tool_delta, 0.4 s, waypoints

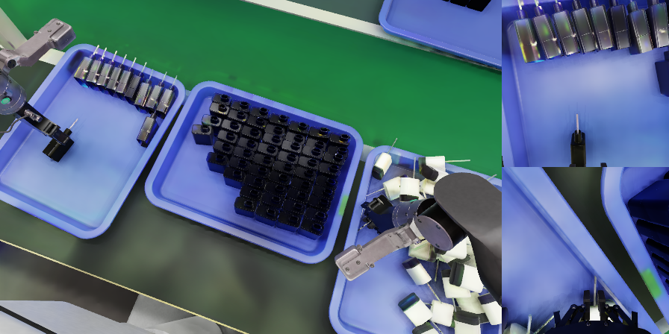R 249 746 159, -13 98 18, -57 -22 79, 10. L -396 675 322, 1 100 3, 88 0 -48, 33. Camera 763, 0 94 35, 100 0 0

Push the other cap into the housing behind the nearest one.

R500500502500500500501 L503502496500501500501
